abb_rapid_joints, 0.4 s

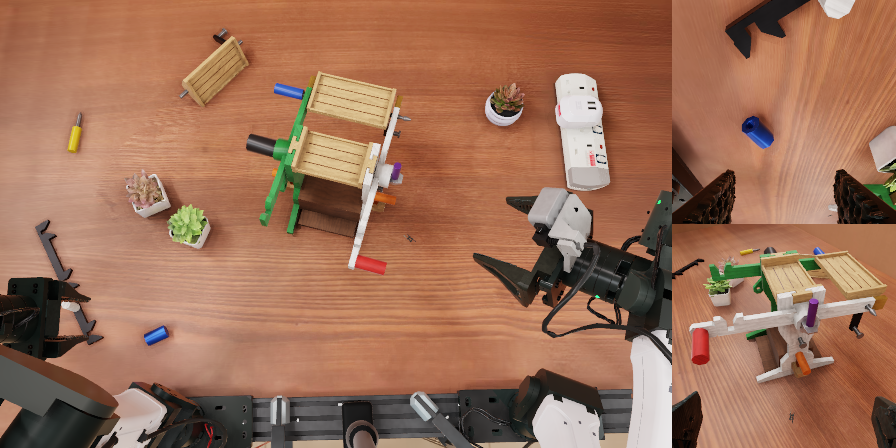R joints -21 51 46 -58 -63 -62, 211 -173 240, 51 75 -41, 83 -56 2, 79. L joints 57 87 58 -77 18 -26, 143 376 105, 12 -40 -91, 99 -3 14, 45. Camera 27 19 880, 30 0 -95, -3 -100 -1
T_ROB_R: MoveAbsJ [-21.0,51.3,46.0,-58.4,-63.0,-62.3], vmax, fine, tool0;
T_ROB_R: g_MoveTo 79.4;
T_ROB_L: MoveAbsJ [57.0,87.3,57.6,-77.0,17.9,-26.4], vmax, fine, tool0;
T_ROB_L: g_MoveTo 44.6;

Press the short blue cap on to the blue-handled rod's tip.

T_ROB_L: MoveAbsJ [64.1,83.2,47.4,-74.0,20.8,-38.8], vmax, fine, tool0;
T_ROB_L: g_MoveTo 44.7;
